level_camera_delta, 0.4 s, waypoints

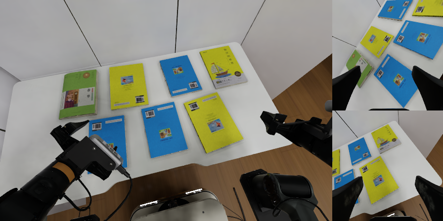R 317 404 149, -5 70 71, 97 21 -14, 99. L -185 430 106, 16 69 71, 66 45 -59, 98. Camera 664, 0 92 40, 100 0 0

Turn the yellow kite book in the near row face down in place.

R475495465513472492501 L430470410500444460501
